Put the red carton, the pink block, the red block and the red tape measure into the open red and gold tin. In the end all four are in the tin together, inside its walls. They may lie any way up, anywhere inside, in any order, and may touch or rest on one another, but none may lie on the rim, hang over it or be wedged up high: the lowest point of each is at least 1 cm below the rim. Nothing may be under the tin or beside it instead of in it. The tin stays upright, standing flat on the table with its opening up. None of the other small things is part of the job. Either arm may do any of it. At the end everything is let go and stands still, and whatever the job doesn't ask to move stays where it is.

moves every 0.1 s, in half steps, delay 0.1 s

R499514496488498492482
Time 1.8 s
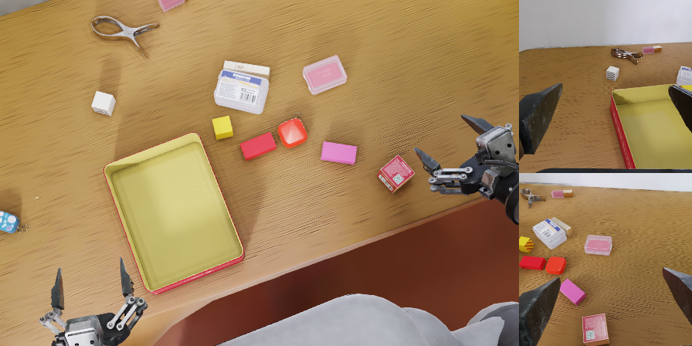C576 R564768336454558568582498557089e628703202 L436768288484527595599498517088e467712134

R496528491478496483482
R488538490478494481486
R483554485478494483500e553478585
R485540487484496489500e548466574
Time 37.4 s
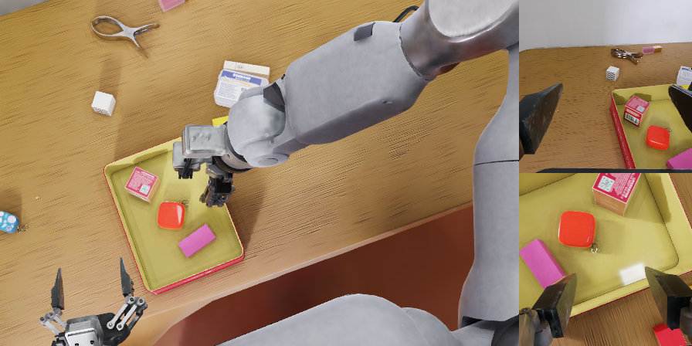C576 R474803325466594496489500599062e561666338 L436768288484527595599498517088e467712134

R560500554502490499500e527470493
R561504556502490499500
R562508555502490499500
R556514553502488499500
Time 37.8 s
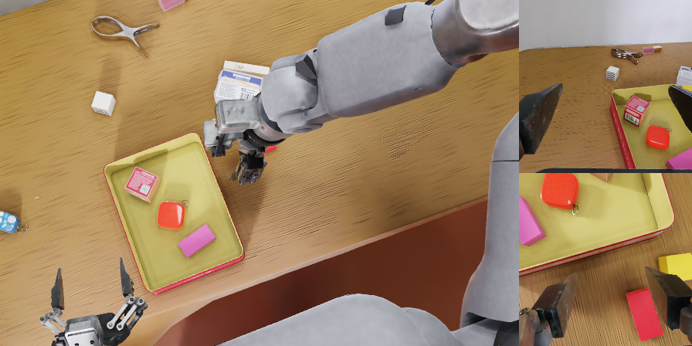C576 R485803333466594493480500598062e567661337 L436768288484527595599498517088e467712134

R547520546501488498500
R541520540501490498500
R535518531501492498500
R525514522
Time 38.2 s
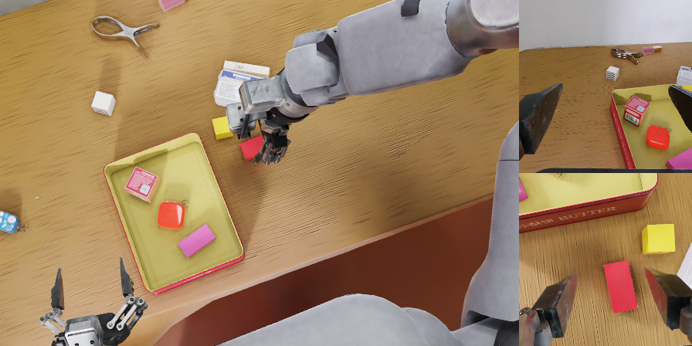C576 R493806341467594490471500596062e570661337 L436768288484527595599498517088e467712134

R515518514500496500500e508516502
R510520509500494500500e503518503
R508520508500494500500
R504516507
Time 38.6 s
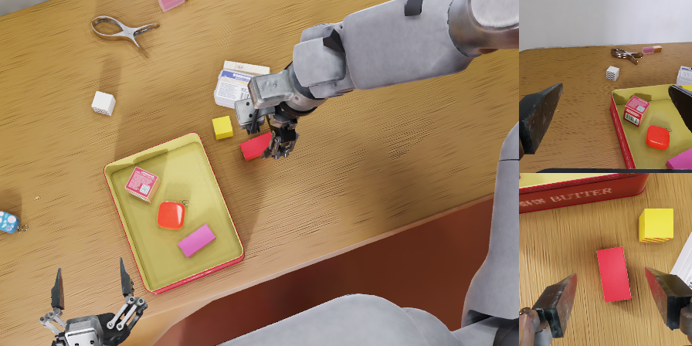C576 R496809343468594489468500595062e571663337 L436768288484527595599498517088e467712134

R505516505501496498500
R506516502501494498500
R505514504
R505514504500496500500
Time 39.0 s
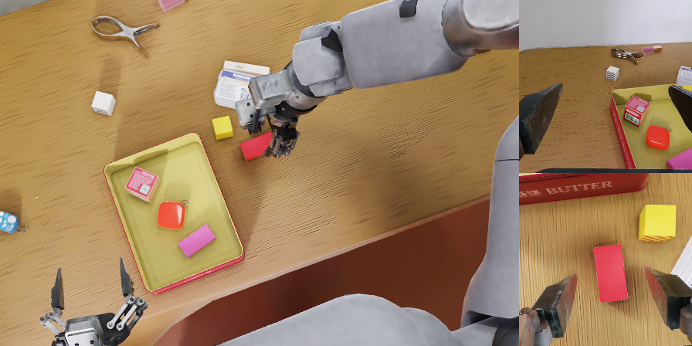C576 R496811344468594488464499593062e569665338 L436768288484527595599498517088e467712134

R505510504
R506508502
R504504501
hold
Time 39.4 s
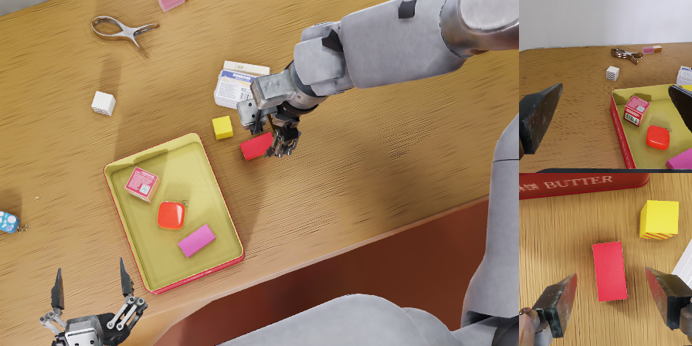C576 R497813345468594488463499593062e569666338 L436768288484527595599498517088e467712134

hold
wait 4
R496512499
R493522496
R491524495
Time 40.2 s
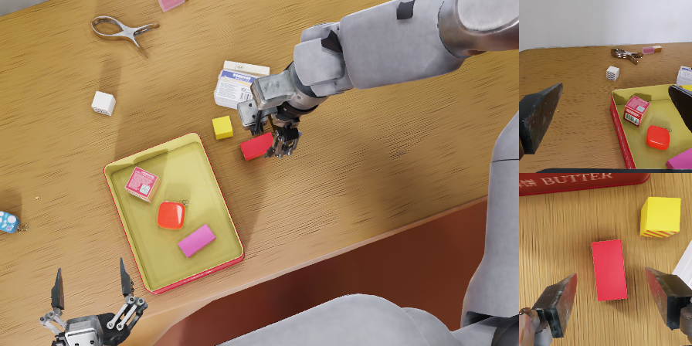C576 R497814345468594488463499593062e568667338 L436768288484527595599498517088e467712134

R491520495
R492516498500498500500
R494512498
R494510500
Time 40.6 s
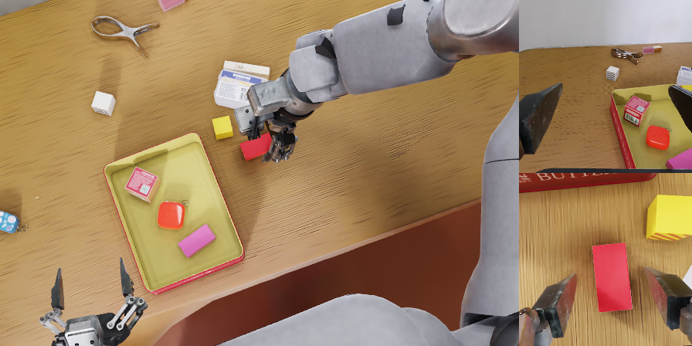C576 R496818344469594487462500593062e566670339 L436768288484527595599498517088e467712134

R494510498
R494512498
R494508498
R496504499500500500460
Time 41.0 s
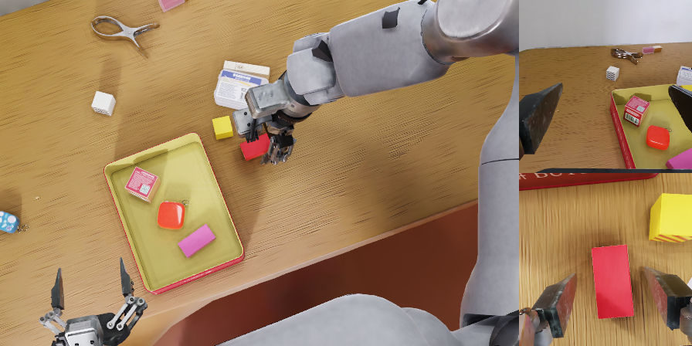C576 R495821343469594487462500592062e565672339 L436768288484527595599498517088e467712134

R496500501500500500460
R498498501500500500460
R498498501500500500467
R498498501500500500471
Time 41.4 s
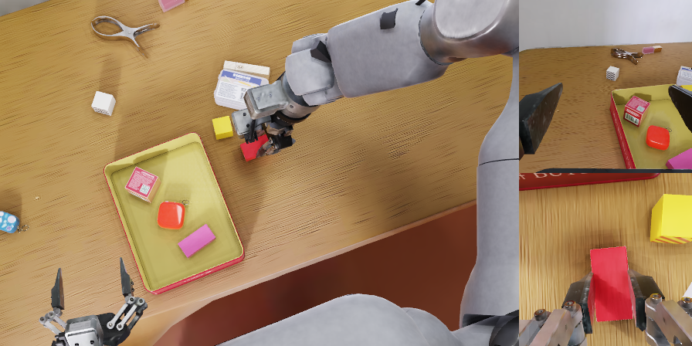C576 R495821343469594487462500592030e564672339 L436768288484527595599498517088e467712134

R499498502500500500471
R499500502500500500471
hold
hold
hold
